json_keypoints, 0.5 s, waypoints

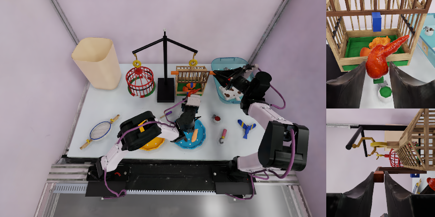R 403 -218 293, 78 63 2, 2 0 -100, 14. L 360 -110 161, 98 -14 13, -14 -99 -1, 34. Camera -123 9 849, 51 3 -86, 1 -100 -3
{"right": {"points": [309.2, -293.7, 290.2, 402.2, -218.5, 309.5, 403.0, -218.4, 275.7]}, "left": {"points": [241.9, -92.4, 145.6, 355.8, -136.1, 161.2, 363.5, -82.9, 161.5]}}

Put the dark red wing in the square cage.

{"right": {"points": [309.0, -293.7, 290.1, 402.1, -218.4, 302.3, 402.6, -218.3, 282.4]}, "left": {"points": [294.9, -101.4, 150.3, 411.0, -129.5, 165.5, 414.0, -109.7, 165.7]}}
